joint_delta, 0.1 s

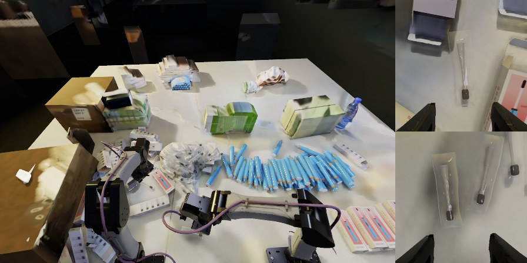R joints 72 102 79 -51 1 2, 124 60 121, 10 25 -96, 94 -35 1, 41. L joints -1 102 78 -56 -13 -54, 361 338 112, 15 21 -97, 80 -60 0, 41. Camera -98 61 882, 70 -2 -71, -5 -100 -2

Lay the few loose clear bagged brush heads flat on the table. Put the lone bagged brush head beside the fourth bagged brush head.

R509525517509489477499 L498513506504491470499
